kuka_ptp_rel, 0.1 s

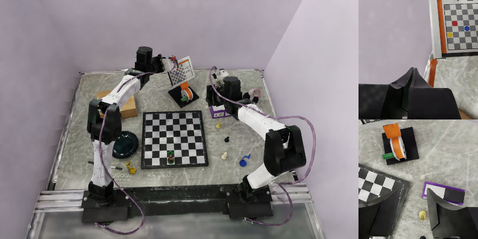R joints 15 90 60 -3 -5 -1, 429 -179 165, 79 29 -54, 33 -94 -2, 52. L joints -21 126 110 -7 10 64, 609 82 227, 79 -48 -38, -55 -26 -80, 0. Camera -173 22 953, 52 -4 -86, -4 -100 2

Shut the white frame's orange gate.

R: GRIP(51.9)
L: PTP_REL {A1 -0.51, A2 -0.91, A3 -2.96, A4 2.90, A5 -2.20, A6 -1.58}
L: GRIP(0.1)
